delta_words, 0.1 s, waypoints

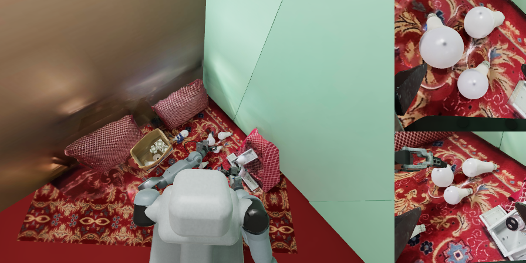R 227 1224 277, -10 56 82, 99 0 11, 101. L 120 1329 458, 46 68 58, 89 -38 -26, 101. Camera 1464, 0 92 40, 100 0 0

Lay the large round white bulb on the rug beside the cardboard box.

L left 10 down 16 away 29 cw 1 tipleft 2
